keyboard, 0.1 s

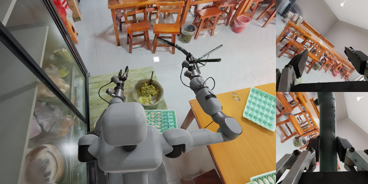R 390 866 878, 2 2 100, 39 -92 1, 30. L -124 845 725, 16 -7 98, 67 -72 -17, 71. Camera 1380, -2 85 52, 100 3 0

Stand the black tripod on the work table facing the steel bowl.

R> a33 f10 w11 i4 q1 l1 x30 L> x1
